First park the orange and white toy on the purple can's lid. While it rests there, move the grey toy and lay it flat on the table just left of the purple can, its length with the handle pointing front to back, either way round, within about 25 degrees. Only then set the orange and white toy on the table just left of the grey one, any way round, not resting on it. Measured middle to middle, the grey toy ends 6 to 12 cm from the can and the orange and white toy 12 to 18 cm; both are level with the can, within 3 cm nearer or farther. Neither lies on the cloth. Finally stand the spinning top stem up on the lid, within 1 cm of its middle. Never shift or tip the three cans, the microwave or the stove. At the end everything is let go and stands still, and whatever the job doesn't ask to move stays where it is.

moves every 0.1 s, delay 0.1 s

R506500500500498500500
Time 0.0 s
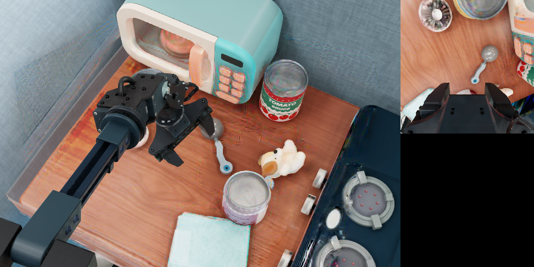C565 R497687335526597504429522433050

R514497502502495500500
R518497502501489502500
R522497501501486503500
R523495502502485503500
R523495502502485503500
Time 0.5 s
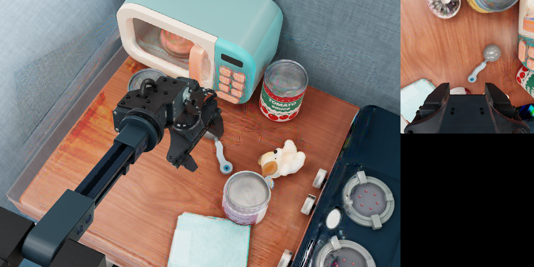C565 R502688334519598505446515417050

R522495502502485502500
R522496501501485502500
R522496501500484502500
R522496501500484502500
R521496500500485503500
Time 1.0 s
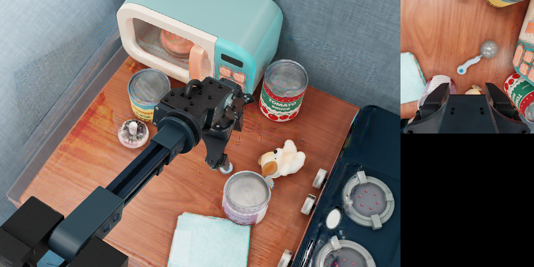C565 R511688335511599509474511404050

R521496500499485503500
R522497500499484502500
R521498500499484501500
R521498499499484501500
R521498500499483501500
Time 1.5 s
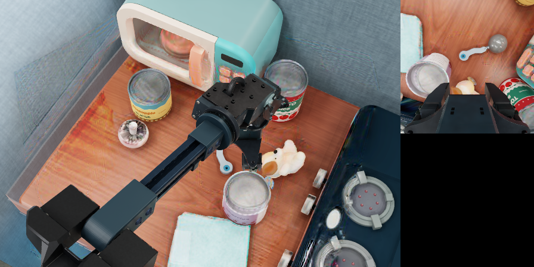C565 R518688334504600506502506400050

R521499500499484501500
R520500500499484501500
R518502500498486500500
R516502500499489500500
R514501500500491500500
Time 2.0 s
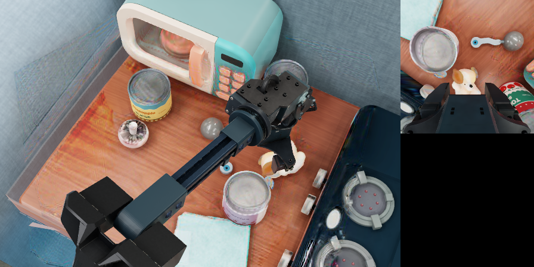C565 R525690334499600501531501405050

R512499500500494499500
R509500500501497499500
R506502501501498499500
R505503500501498498500
R505504501502497498500
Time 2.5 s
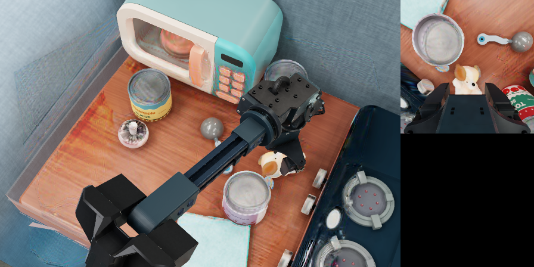C565 R527692333497600499538500408050

R505502501502498498500
R505500501
R505498501
R505497501
R505497501
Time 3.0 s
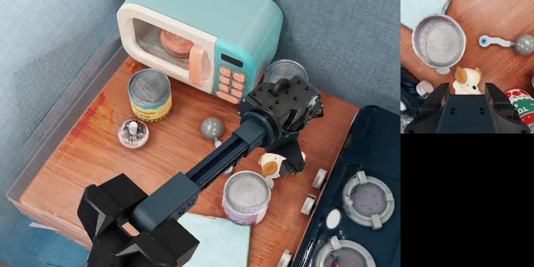C565 R527693333496600498540499408050

R505497501
R504497501
R503497501
R502498501
hold
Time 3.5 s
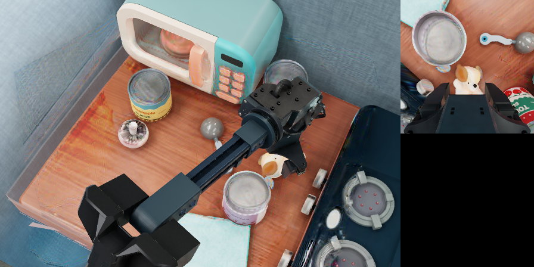C565 R528693333497600499540500408050

hold
R501505500
R502511499
R502514499
R499516499
R499514499
R498512499
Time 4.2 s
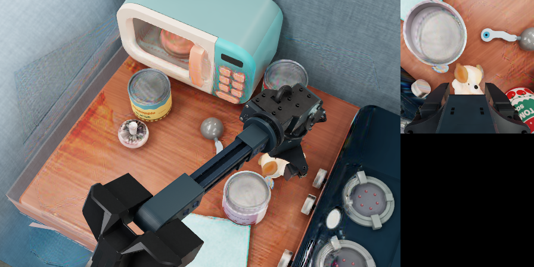C565 R529697334499600500540501408050

R498510499
R499509499
R499510499
R498510499
R498507499
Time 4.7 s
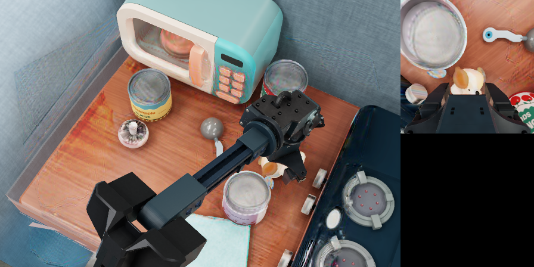C565 R529701333499600500540501408050

R499504500
R499503500499500501460
R499502500499500501460
R499502500500500501463
R498502500499500501463
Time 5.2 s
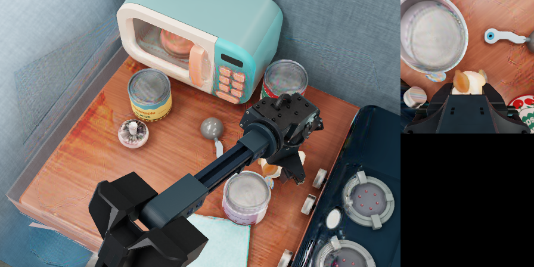C565 R529702333498600500540501408038

R499501500499500500464
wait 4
R500494501
R501488501
R502476501
R501465501
R497457496
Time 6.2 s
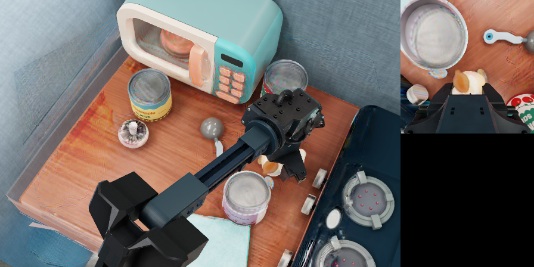C565 R529697333497600498540500408038

R492453490
R486463482
R482473475
R482481474
R483491475
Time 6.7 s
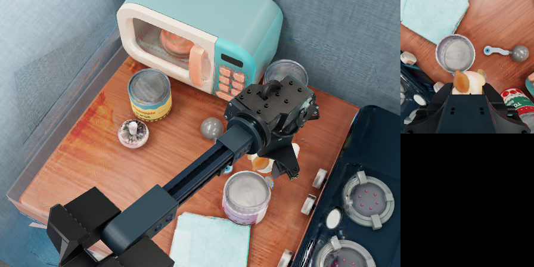C565 R523683326497600499540500408038

R484499476
R486503480
R493505488
R498509493
R499510496
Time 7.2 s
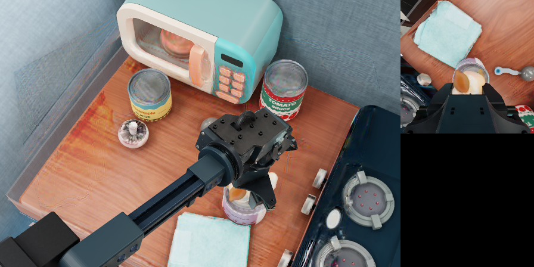C565 R516684317496600498540500408038

R500509497
R500508497
R500504498
R501504498
R502506499
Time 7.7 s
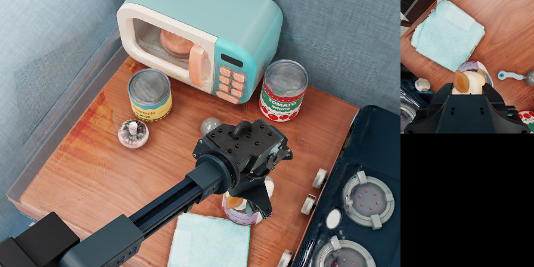C565 R515688316497600499540500408038

R501507499
R501506499
R501504499
R501502499
R501502499501500500514
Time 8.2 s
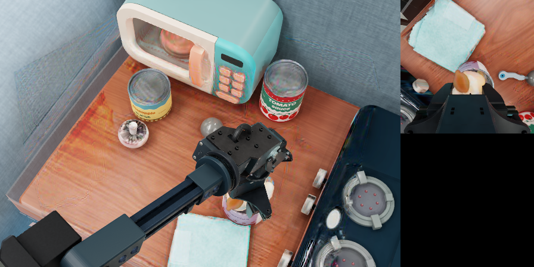C565 R515689316498600499540500408038

R500502499501500500513
R501502498500500500511
R501502499
hold
hold
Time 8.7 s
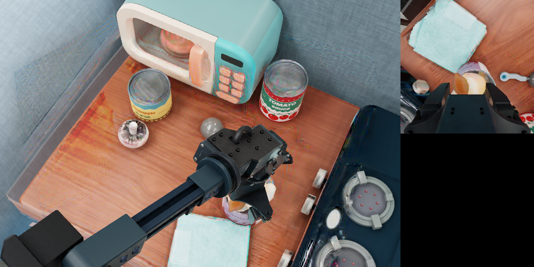C565 R515690316497600499540500408049

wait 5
R500492500
R500486500
R499474502500501500500
R499463503501503500500
R498468508501511499500
R496478510500517499500
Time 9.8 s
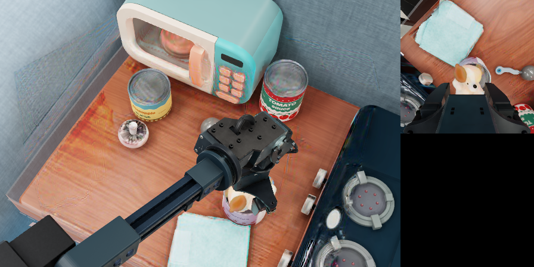C565 R516682317498600500536500407049

R493488513500517500500
R492492515500517500500
R490496516499517501500
R490499517499517501500
R490501517499517501500
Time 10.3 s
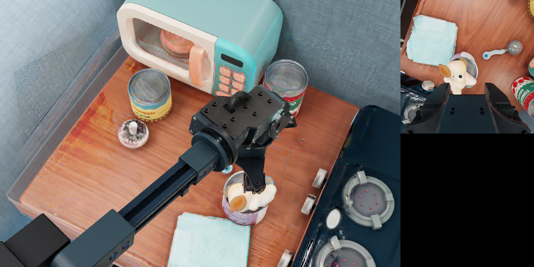C565 R515676322500600502500502400049

R490502516499516501500
R490503515499516501482
R491504515499517501482
R491505515499517501490
R491505515499517501500
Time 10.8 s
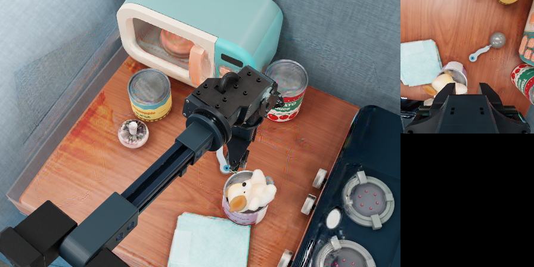C565 R513679330499600501462501407032

R490506515499517500500
R491508515499517500500
R492509514499516500500
R493510512499516500500
R493511511499517500500
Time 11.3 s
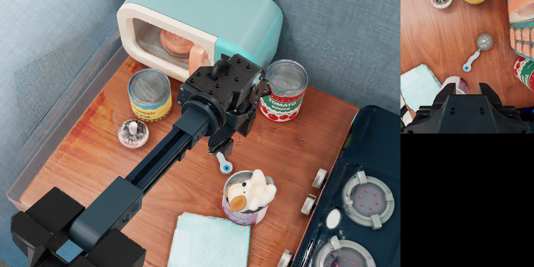C565 R510683335498600498433497426032

R494511512500517500500
R494511512500517499500
R494512510500517499500
R494512509500517500500
R495513508500517500500
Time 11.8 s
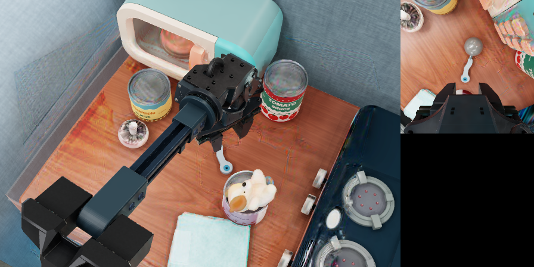C565 R509688338498600499413498451032

R496515506500515500500
R495514505499512500500
R494512504499510500500
R495508503499505500500
R495507501499502500500
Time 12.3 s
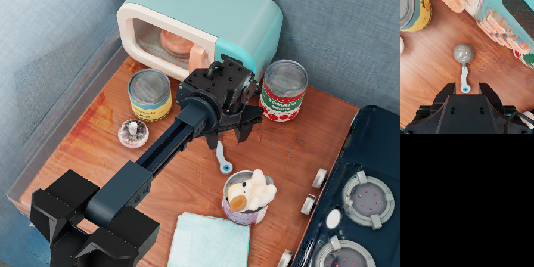C565 R509694340499600499403498474032

R496507502
R496508502499501500500
R496509501499502500500
R495508501
R496504501
